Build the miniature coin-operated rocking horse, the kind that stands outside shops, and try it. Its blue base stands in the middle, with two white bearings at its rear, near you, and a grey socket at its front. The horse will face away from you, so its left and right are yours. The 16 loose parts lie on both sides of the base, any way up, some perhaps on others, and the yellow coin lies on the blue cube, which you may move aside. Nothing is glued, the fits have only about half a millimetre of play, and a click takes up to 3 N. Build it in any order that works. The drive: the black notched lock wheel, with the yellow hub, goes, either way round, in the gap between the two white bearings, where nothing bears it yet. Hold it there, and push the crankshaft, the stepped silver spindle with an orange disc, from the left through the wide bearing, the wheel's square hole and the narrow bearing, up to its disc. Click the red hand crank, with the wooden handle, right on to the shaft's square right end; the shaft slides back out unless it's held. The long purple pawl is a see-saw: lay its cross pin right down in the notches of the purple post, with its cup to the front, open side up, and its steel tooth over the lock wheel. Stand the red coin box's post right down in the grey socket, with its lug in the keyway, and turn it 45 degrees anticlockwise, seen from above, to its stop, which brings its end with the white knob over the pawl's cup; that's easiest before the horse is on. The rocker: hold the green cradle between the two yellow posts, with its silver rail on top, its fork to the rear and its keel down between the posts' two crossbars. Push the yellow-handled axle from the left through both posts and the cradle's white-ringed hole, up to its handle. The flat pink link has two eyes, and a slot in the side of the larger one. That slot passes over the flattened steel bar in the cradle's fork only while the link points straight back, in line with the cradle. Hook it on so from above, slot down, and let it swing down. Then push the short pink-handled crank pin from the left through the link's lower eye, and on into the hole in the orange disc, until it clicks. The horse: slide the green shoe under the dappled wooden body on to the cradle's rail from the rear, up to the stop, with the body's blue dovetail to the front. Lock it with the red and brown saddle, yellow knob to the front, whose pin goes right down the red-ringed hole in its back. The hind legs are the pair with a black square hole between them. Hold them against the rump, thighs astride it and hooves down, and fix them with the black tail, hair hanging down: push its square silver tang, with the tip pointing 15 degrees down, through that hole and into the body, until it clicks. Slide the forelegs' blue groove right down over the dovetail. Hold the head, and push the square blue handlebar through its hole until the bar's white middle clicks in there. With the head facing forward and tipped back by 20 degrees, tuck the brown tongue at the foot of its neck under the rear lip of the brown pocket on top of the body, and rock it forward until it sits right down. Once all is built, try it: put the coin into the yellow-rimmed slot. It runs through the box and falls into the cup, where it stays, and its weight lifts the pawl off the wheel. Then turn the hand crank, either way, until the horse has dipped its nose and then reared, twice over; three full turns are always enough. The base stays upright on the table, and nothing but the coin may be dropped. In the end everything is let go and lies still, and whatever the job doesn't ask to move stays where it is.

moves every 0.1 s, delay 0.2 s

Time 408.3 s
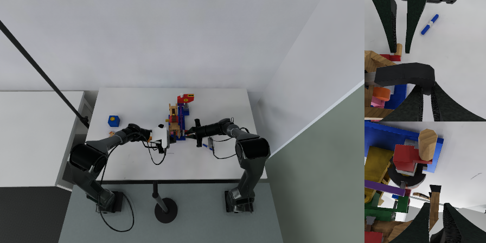C560 R508724358420560507506519402018 L493720347577563511507509401012

L499499503
L500499503
L500499502
hold
hold
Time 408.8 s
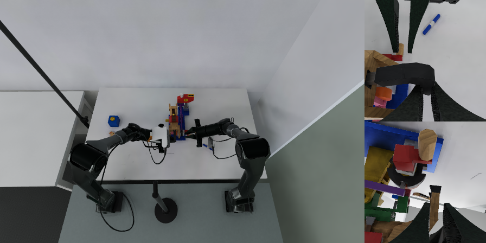C560 R508724358420560507506519402018 L493720348577563511507509401012

hold
L500500502
L499502504501500500490
L499502506502499500490
L498502508
L498502507
L499501506
L499501505
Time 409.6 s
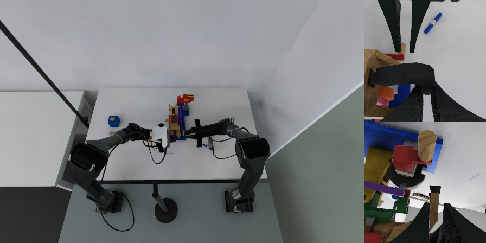C560 R508724358420560507506519402018 L493721349577563512507511401012

L499501504
L499501504
L499501503
L499501503
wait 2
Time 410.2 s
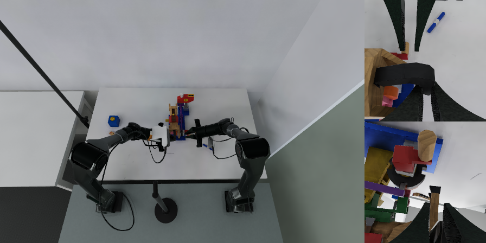C560 R508724358420560507506519402018 L492721350577563513507512401012

hold
L499500500500499500514
L499500500500499500508
L499500500500500500505
L500501498
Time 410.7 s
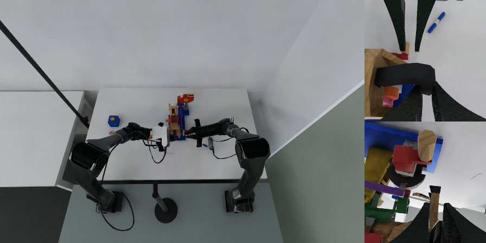C560 R508724358420560507506519402018 L492721351577563514509512401021

L500501498
L500501498
L500501498
L500501498
L500501498
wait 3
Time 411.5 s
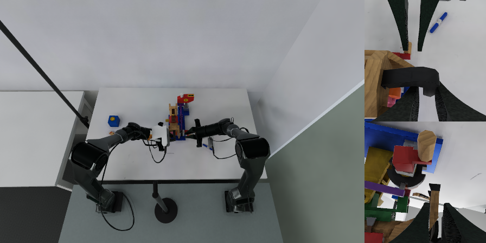C560 R508724358420560507506519402018 L492721351577563514508512401020

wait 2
R504500497506496497500 L492503495
R507501495512491495500 L483507492
R510501493517487493500 L476511489
R512499494520485492500 L474510487
R513499495520485492500 L475507489504498498500
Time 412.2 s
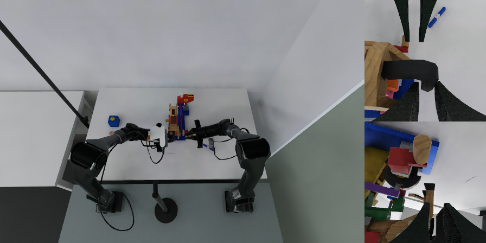C560 R509725356422562505514525404018 L487724350576564513508511401020

R514500496520486491500 L476504492507495497500
R515501497520486491500 L481501497511491498540
R515501498521486491500 L486499501514488499540
R515502498521485491500 L484502502514485503527
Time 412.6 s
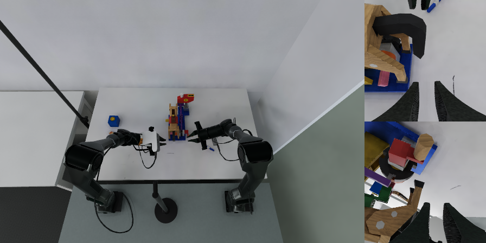C560 R513724353425567503532541415018 L479726347576561521513518402033

R515502498520485490500 L481505501513484506508
R516503499520485490500 L476510496510485509500
R517503499520485490500 L473512494507485511500
R517503500520485490500 L468513496505486513500
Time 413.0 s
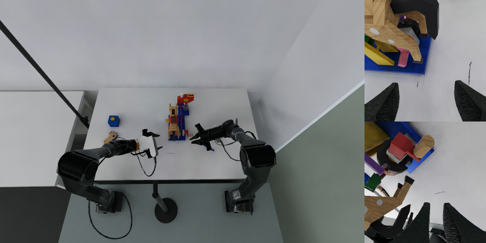C560 R516724350430571503550552431018 L472727349566561544529534410060

R517503500520484490500 L464513498504486515500
R517503501519484490500 L462512499502486516500
R518503501519484489500 L461511499499486516500
R518503502519485489500 L462508501495486516500
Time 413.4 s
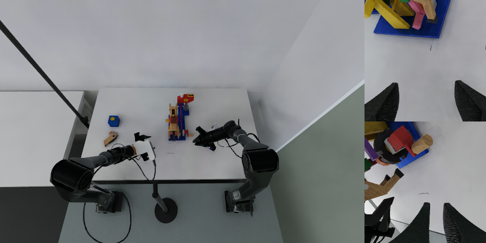C560 R520724347435576504565558452018 L459731349546567558538544419060

R518504502519485489500 L462505503493486515500
R518504503519485489500 L464496509493486514500
R518504504518485490500 L465489514494486513500
R514503506514489492500 L474489513496490510500
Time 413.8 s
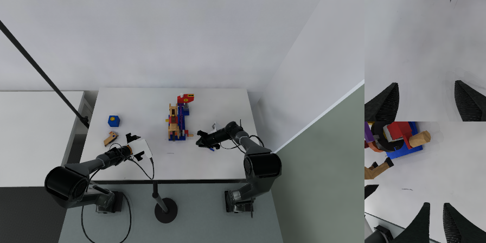C560 R525724345441581505577558475018 L446732350522577560545547424060

R514503506514490492500 L474487512496490509500
R515504506514489491500 L471484513495489509500
R514504506513491491500 L473485511495490508500
R516504507514489491500 L474487506490491505500
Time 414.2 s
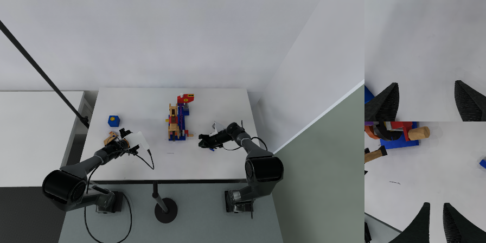C560 R528725343445583506583555493018 L437727355506581558551547429060

R517503507516487490500 L474489501486492504500
R519503506518484489500 L472492498482494501500
R520504506518484488500 L471496496479495498500
R520504507517484488500 L466504495479496495500
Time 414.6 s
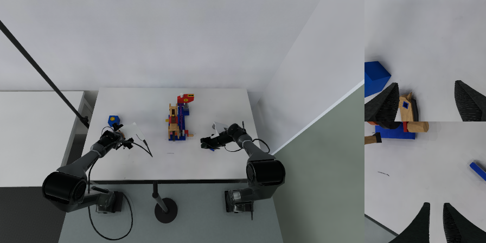C560 R531725342450586507586549513018 L429721357497587548560540431060

R520504508516485488500 L461509495479497494500
R516503510514489490500 L467511495484498495500
R515503510513490491500 L467513494486499494500
R515503511513490491500 L464515493487498492500
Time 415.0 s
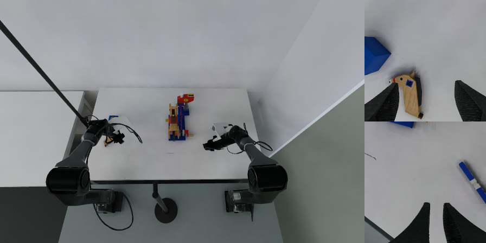C560 R535725340456589509586538535018 L418720358502595531567522429060

R516503510513490491500 L463516493488498492500
R518503510514488489500 L467520493489498491500
R519503511515486488500 L473522493491499491500
R515502512513490490500 L484519492492500492500
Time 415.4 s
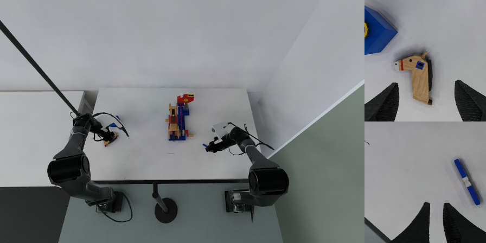C560 R538725338460591511582530549018 L405723358509597523572510431060

R516502512513488490500 L497518493494502495500
R518502512514487489500 L506518494495502496500
R520503512516484488500 L507514494496502497500
R521503512516483487500 L507512492496502498500
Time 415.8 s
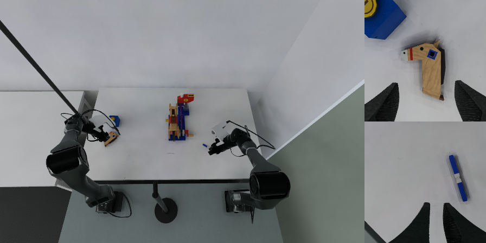C560 R542726337466593513575519563018 L401727359514597521573504431060

R519505513516482486500 L507509491495502498500
R518506515515484487500 L506508490495502498500
R515506515513488489500 L506507490495502498500
R510507516511493492500 L506507490495502498500
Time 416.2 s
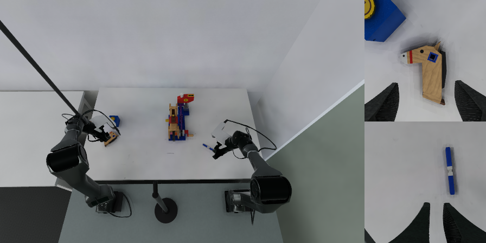C560 R547727336472595517562505578018 L401728360514597521573504432060

R506508517509496494500 L506506492496502498500
R504509517508498496500 L504505494497501499500
R503510516507498496500 L503503495
R503509515506499496500 L502501497
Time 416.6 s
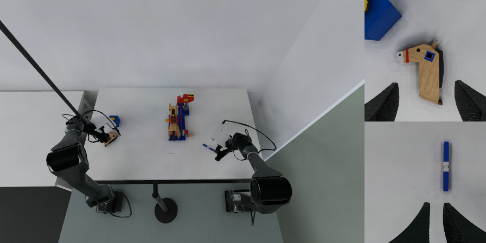C560 R548729337475595519556498583018 L401730358515597519572502431060

R503506515506500497500 L501500498
R503503515506501498500
R503503514506501498500
R503503514505501498500
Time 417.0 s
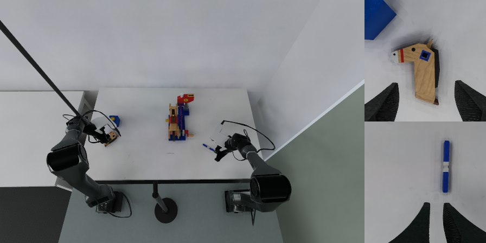C560 R548730337475595519555497583018 L402730358516597518572501431060

R504503514505501497500
R503502513505501498500
R502500511505501498500
R502499507503500499500
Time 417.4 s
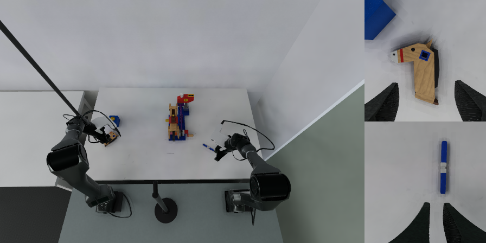C560 R548731339476595521556496583018 L402730358516597518572501431060

R501499504
hold
R501499502
R501499502
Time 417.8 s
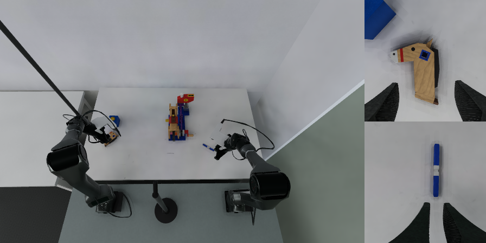C560 R548731340477595523556494583018 L402730358516597518572501431060

R501499501
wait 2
R498509504499500501500 L502510502
R496517506497500502500 L504518503
R495520507496500503500 L504521504
R495517507497501503500 L503520506500500500500
R495513505498501502500 L502517506
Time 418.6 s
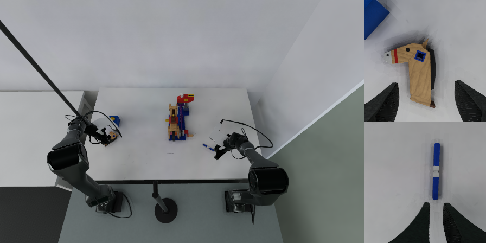C560 R548736342476595520554496584018 L403734357516597516572500430060

R495511504 L502515506
R495509502 L502512505
R494508501 L501511505
R493507500 L501510504
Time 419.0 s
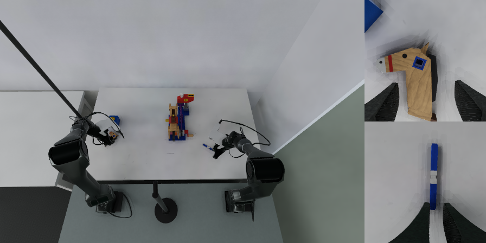C560 R548740344476595519555497583018 L404739358516597515572499430060

R493507499 L501510504
R494508498 L501510504
R495505497 L501507504
R496504496 L500505503
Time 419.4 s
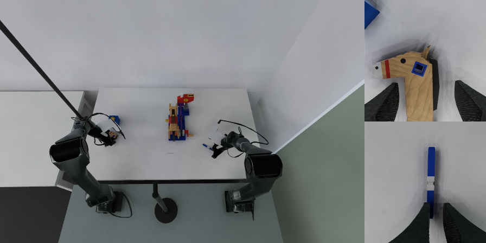C560 R547742345475595520555497583018 L404741358516597516572499430060

R496504495 L500503502
R497504495 L500502502
R497504495 L500501502
R497504495 L500501502
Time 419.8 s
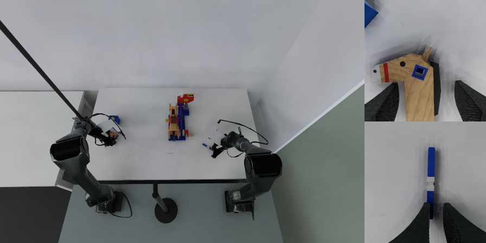C560 R546742345475595520555497583018 L405742359516597516572499430060

R497504495 L500501502
R497504495
R497504494
R497504494
R497504495
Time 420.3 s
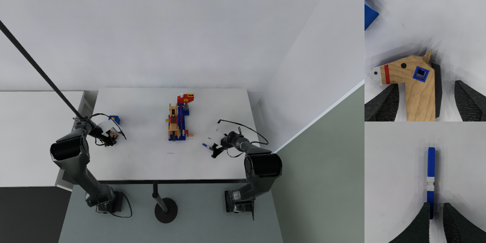C560 R546742345475595520555497583018 L405743359516597516572500430060

R497504495498500501483 L500500500500500499460
R497504494498500501483 L500500500500500499460
R498504494498500501495 L499500500500500500460
R498504494 L499500500500500500467
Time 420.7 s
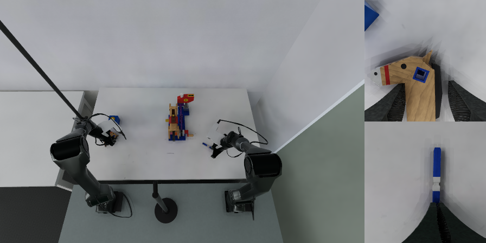C560 R546742346475594521555497583000 L405743359516597517572500430034

R499504494 L499500500500500500467
R499504494 L499500500500500500467
R499504494
R499504493
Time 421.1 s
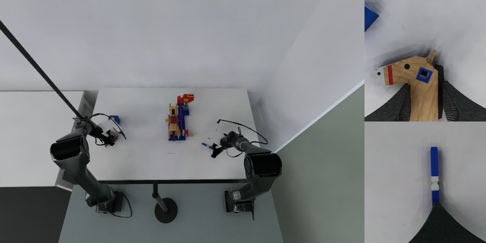C560 R546742346474594521555496584000 L405743359517597517571500430034

R499504494
R499504494
R499504494
R499504494
R499504494
R499504494
R499504494498501501515
R499504493498501501515
R499504493498501501511
R498505491496500501500
R498504491496500501500
R498504491497500500500
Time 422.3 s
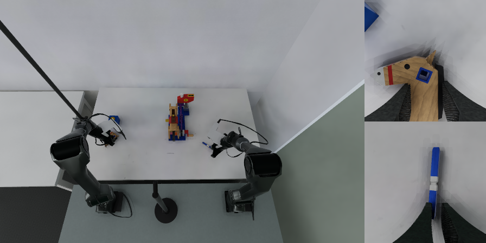C560 R546742346474594522556496583014 L405743359517597517571500430034

R499504492497500500500
R499504492497499500500
R499504492497499500500
R498504492497499500500
R498504492497499500500
R498504492497499500500
R499504492497499500500
R499504492497499500500
R502493492499500499500
R505482492501500499500
R506475488502500498500
R507470486
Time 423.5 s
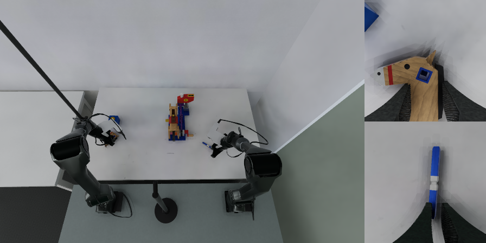C560 R547741346476594522556495583014 L405743359517597517571500430034

R506474486501500499500
R505478487
R503486491
R503492495
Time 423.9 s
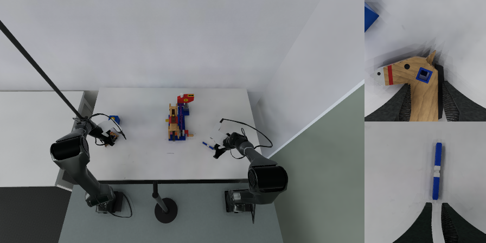C560 R548733342476594524555493583014 L405743359517597517571500430034

R502495498
R501496498
R501496499
R501496499
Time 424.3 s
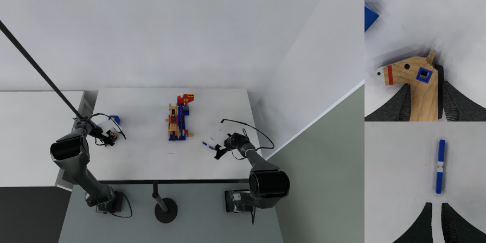C560 R549732341477594523555493583014 L405743359517597517571500430034

R501497499
hold
hold
hold
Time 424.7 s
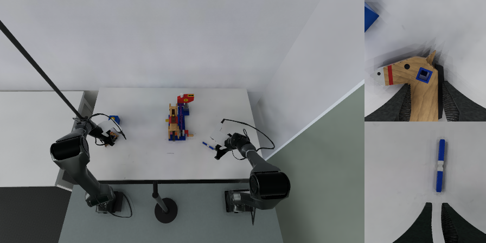C560 R549731341477594524555493583014 L405743359517597517571500430034

hold
R500500502498500502519 L500489499
R501500504495499504519 L500479499
R500500504495499504510 L505468498500498499490
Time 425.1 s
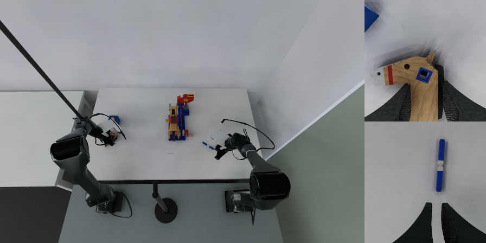C560 R549731341477594523556493583023 L405743359517597517571500430034

R498501503497499503500 L512461497499497498490
R497501500 L525466494497494495490
R498501500 L536474491495491493490
R498501500 L542481490494491492490
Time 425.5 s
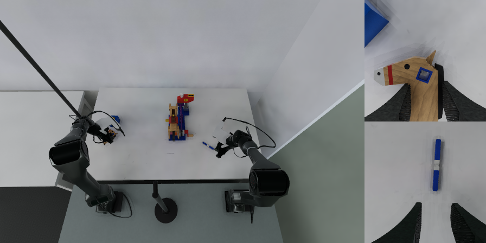C560 R550731342475594521556497583033 L406733359518597517574498433034

R497501500 L544484488493490491490
R498501500 L546486485492489490490
L545487484491489490490
L545488482490488490490
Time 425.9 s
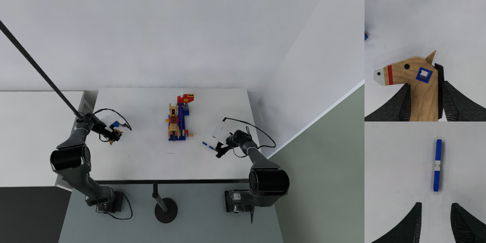C560 R550731342474594520556498583033 L419729357524596512580488442034

L546487481490488490490
L544488481491489490490
L545487481490489489490
L546486480490489489490
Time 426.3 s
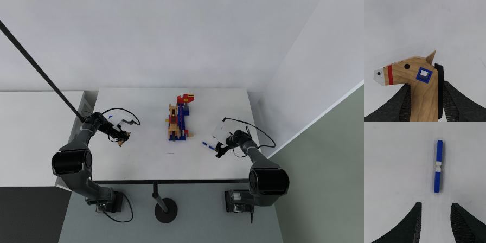C560 R549731342473594520556498583033 L431725353530595507586476454034

L544486481490490489490
L544484480490490489490
L545483480489490488490
L544483480489491488490
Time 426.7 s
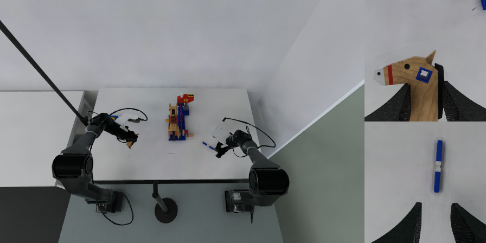C560 R549731342473594520556498583033 L443721349539592503587465467034

L545482480489491487490
L545480481489491487490
L543480481489492487490
L544479482488492487490
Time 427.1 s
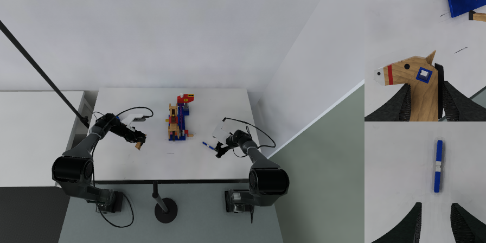C560 R549731342473594520556498583033 L456717345548588500586453480034

L546477483488493487490
L545476484489493487490
L546475486489493487490
L547474487488493486490
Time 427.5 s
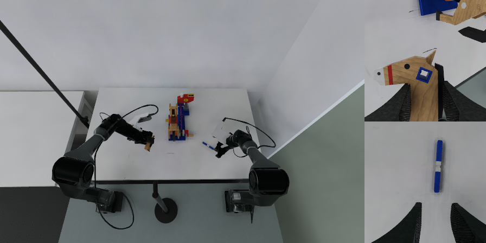C560 R549731342473594520556498583033 L468712341557582496582443493034

L547474489488493486490
L548475491488493487490
L546478493488493488490
L541481494489494489490
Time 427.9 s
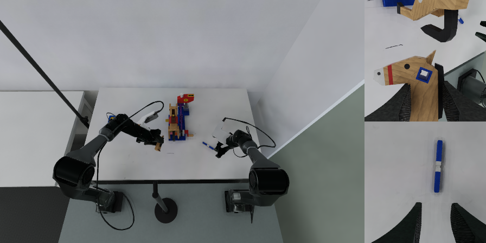C560 R549731342473594520556498583033 L481706339566575492575434505034

L530485495491496491490
L526486494492497493490
L524486494493497493490
L523486494493497493490
